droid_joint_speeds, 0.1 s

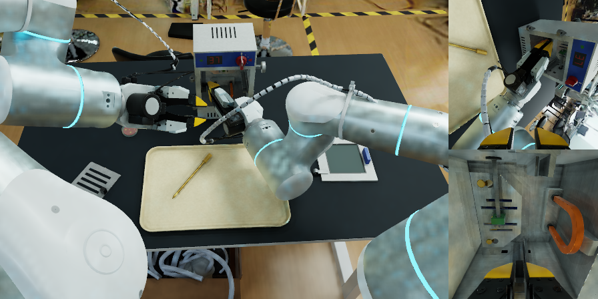R joints -67 52 -33 103 143 52 -68, 885 31 121, 92 38 -1, -1 -1 -100, 9. L joints 135 65 7 112 147 110 72, 644 51 268, 46 -66 -60, 73 -11 68, 22. Camera 76 26 857, 62 -3 -79, -4 -100 1

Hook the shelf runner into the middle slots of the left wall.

[0.01, 0.00, -0.01, -0.01, -0.01, 0.00, 0.01, 1.00, 0.00, 0.00, 0.00, 0.00, 0.00, 0.00, 0.00, 0.85]
